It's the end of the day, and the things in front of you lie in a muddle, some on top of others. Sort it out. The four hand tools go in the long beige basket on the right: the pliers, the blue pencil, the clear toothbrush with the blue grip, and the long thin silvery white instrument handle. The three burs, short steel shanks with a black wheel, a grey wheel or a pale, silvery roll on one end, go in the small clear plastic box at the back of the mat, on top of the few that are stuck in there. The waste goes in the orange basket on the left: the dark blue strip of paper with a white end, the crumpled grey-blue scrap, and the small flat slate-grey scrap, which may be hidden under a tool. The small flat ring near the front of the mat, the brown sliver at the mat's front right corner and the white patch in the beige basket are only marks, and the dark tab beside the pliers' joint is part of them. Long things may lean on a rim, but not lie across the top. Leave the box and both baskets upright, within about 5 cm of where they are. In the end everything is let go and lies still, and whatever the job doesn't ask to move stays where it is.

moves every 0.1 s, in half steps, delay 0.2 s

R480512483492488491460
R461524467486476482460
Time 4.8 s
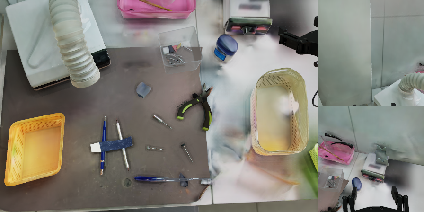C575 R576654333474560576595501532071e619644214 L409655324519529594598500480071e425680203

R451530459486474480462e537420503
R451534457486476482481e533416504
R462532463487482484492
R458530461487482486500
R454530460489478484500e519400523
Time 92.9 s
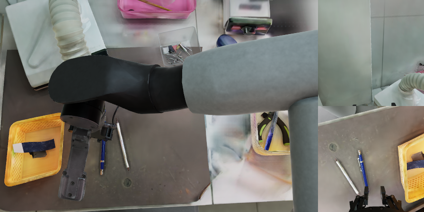C575 R474698284493600495401494516025e549593283 L409655324519529594598500480071e425680203

R504514499502490498500
R504514499504490497500
R506514501503492495500
R506514501503492495500
R509514502503492495500e501520504
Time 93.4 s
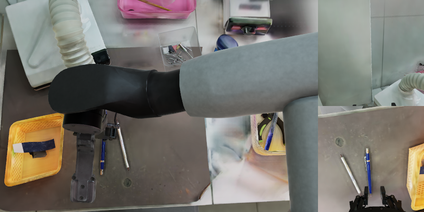C575 R476702285498600498400498507025e548597284 L409655324519529594598500480071e425680203

R507512503503492495500e505522503
R502508498
R498502500
hold
hold
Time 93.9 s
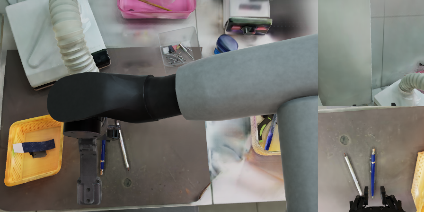C575 R478704285501600501400501501025e547600284 L409655324519529594598500480071e425680203

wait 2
R502512502
R504526499
R506544497
R504554499
R504538499e507542503
R502520500e513536504
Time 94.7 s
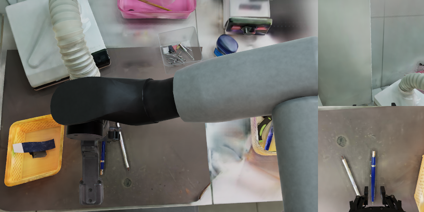C575 R478710285501600501400501501025e547603284 L409655324519529594598500480071e425680203

R497510496498502502475
R500506498498502502475
R500502500500500500487
R500502500500500500493
R500488500500500500493
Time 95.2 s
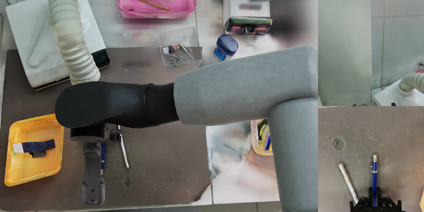C575 R478715285501600501400501501008e548608285 L409655324519529594598500480071e425680203

R500476500500500500493
R509452502
R517438503
R511458506
R503486504
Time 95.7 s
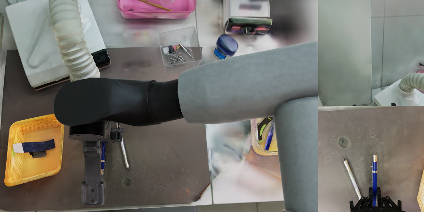C575 R479708285501600500400501501008e549606285 L409655324519529594598500480071e425680203

hold
hold
R531480502
R559462509502502500493
R569460517
R566466516504500501493
